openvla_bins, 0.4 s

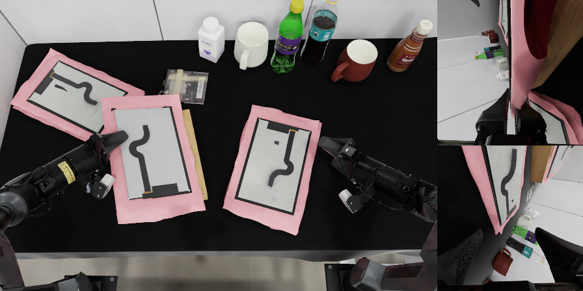R 261 18 835, -61 -40 69, -51 -47 -72, 100. L -217 -14 802, 66 -47 58, -37 47 80, 6. Camera 857, -1 -39 -92

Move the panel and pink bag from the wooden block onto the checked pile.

128 128 128 128 128 128 254 129 120 111 127 128 128 0
